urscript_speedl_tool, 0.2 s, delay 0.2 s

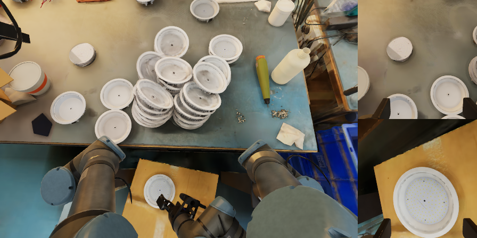R -60 823 -148, -35 89 29, 79 45 -41, 87. L -442 339 321, 1 87 48, 100 1 -5, 88. Camera 761, -2 96 28, 100 2 0

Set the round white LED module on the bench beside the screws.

speedl(in_tool([-0.023, 0.104, 0.040, 0.14, -0.06, 0.13]), a=5) # right
rq_move(2) # right
speedl(in_tool([0.000, 0.000, 0.000, 0.00, 0.00, 0.00]), a=5) # left
rq_move(0) # left
